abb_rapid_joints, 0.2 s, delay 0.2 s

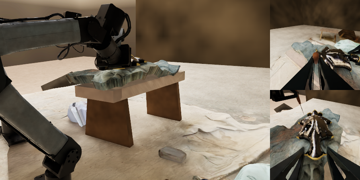R joints 8 54 60 -37 -25 -21, 283 -126 305, 72 52 -47, 63 -77 10, 57. L joints -11 75 67 -2 37 1, 381 59 371, 67 -73 -13, -73 -68 7, 13. Camera -189 -745 415, 64 73 -24, 75 -66 0
T_ROB_R: MoveAbsJ [7.7,53.6,59.7,-37.1,-24.9,-20.8], vmax, fine, tool0;
T_ROB_R: g_MoveTo 57.0;
T_ROB_L: MoveAbsJ [-10.9,74.8,67.2,-2.0,36.7,1.5], vmax, fine, tool0;
T_ROB_L: g_MoveTo 13.4;

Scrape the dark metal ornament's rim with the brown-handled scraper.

T_ROB_R: g_MoveTo 16.3;
T_ROB_L: MoveAbsJ [-14.4,80.3,73.2,-3.8,33.4,0.1], vmax, fine, tool0;
T_ROB_L: g_MoveTo 0.0;
